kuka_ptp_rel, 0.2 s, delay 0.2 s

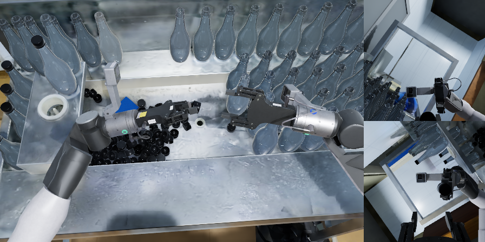R joints 79 79 -74 -103 -134 30 -38, 442 -130 364, 31 95 -5, -57 14 -81, 49. L joints -45 31 41 -86 -86 33 -45, 465 -47 318, 4 -97 26, -82 12 55, 29. Camera 101 0 983, 44 -3 -90, -7 -100 0

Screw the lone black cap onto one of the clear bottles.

R: PTP_REL {A1 -0.10, A2 -0.08, A3 -0.05, A4 0.12, A5 0.01, A6 -0.05, A7 -0.15}
R: GRIP(48.0)
L: PTP_REL {A1 0.56, A2 -1.88, A3 -0.91, A4 0.66, A5 -1.00, A6 0.41, A7 -0.05}
L: GRIP(0.0)
